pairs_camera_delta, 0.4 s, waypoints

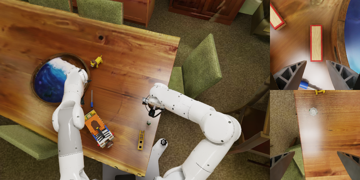R 112 102 1173, 0 27 96, -94 -32 9, 78. L -381 76 1299, -22 51 83, -50 -79 35, 37. Camera 1285, -1 -41 -91

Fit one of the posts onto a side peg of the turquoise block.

R: position x=+0 y=+0 z=+0 rotation rx=+0.0 ry=+0.0 rz=+0.1 grip=-1 | L: position x=-2 y=+20 z=+41 rotation rx=-0.1 ry=+0.5 rz=+0.3 grip=+1
